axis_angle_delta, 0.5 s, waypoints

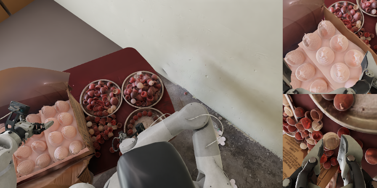R 306 109 73, 50 20 -84, -77 -34 -54, 25. L 360 439 342, 75 -30 -58, -39 -92 -2, 126. Camera 43 17 1169, 42 -3 -91, -9 -100 -1

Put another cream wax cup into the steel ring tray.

right position: -0.1 -11.7 0.1; rotation: 0.02 0.79 0.61 21.0; gripper: 0.0
